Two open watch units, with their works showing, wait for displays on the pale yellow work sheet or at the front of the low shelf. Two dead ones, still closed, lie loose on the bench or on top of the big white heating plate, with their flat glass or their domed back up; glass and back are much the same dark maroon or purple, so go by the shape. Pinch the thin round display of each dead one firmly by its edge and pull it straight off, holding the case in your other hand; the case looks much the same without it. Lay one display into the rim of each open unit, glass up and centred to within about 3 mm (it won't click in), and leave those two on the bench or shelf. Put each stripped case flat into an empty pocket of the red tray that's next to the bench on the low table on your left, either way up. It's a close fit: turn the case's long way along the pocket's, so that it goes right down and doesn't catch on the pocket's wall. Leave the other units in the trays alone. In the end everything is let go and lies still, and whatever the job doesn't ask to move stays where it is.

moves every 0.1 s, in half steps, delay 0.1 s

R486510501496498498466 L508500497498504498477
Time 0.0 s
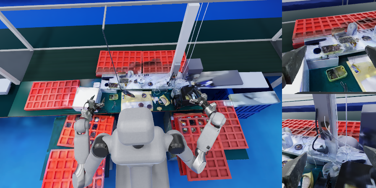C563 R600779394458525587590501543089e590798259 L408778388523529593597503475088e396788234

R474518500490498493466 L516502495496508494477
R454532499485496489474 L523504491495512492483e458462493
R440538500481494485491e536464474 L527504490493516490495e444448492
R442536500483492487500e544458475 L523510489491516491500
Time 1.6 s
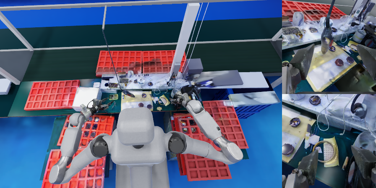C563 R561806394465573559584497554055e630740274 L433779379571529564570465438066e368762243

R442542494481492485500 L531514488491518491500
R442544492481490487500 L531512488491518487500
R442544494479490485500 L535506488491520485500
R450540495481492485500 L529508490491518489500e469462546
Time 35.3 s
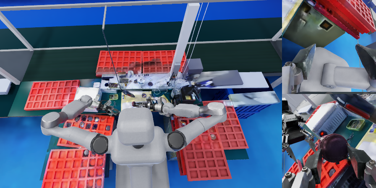C563 R480799375406523526535562571043e620730329 L449807361589542480515434426063e356722309

R501466480510492531490e493502514 L539442515482482473500
R496468476510488529490 L541442511482482473500
R492466475508488529490 L541442511482482473500
R491466477508490529490 L541440511480482473500
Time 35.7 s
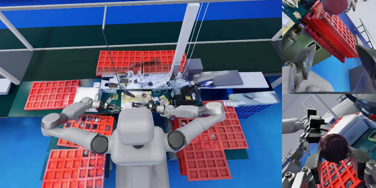C563 R479791370402499519515562577043e619732332 L457794365597520490510422438063e355724308

R491464479510490529490e476514534 L540444509482484475500
R491466481508490527490e473514538 L538448506483484477500
R493482484507492516490 L528462504487488483500
R497488490505496512490 L518474499493494488500
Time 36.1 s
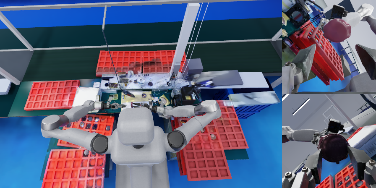C563 R478784366403480512498558581043e615736337 L464784367600504500503414449063e355726306

R498492496502498506490 L508486501496498494500
Re493498508 L504496498
Re495494508
hold
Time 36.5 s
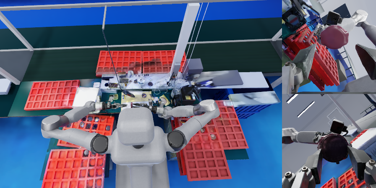C563 R477784366403477512496558582043e614737338 L465782367600501501502413450063e355726306

hold
hold
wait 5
L512500501502500502500
L524500502502500504500
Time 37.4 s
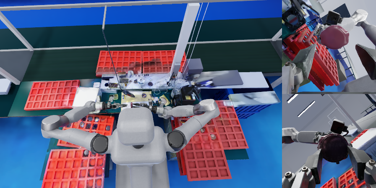C563 R477783366403477511496557582043e614736339 L466783367600502502502414450063e355726306

L522496499
L518494499502500502500
L516498501
L516494501502500502500
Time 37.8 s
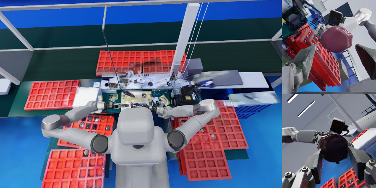C563 R477783366403477511496557582043e614736339 L470782367600504502504414449063e355726307

L512498501
L512496501
L514498501502500502500
L514498501
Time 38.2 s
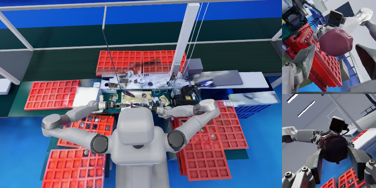C563 R477783366403477511496557582043e614736339 L473782368600506502506414449063e355725308

L506496500
hold
L500498502502498500467
L500498502502498500467
